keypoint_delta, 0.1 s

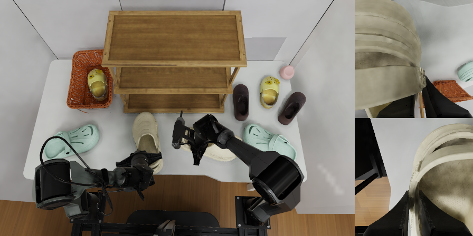R 67 912 231, -3 99 -10, 16 10 98, 10. L -161 922 215, -21 82 54, -97 -9 -24, 10. Camera 1021, -1 93 37, 100 1 0

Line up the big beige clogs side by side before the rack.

R500503487517501512504499492 L499503500517501505498499499
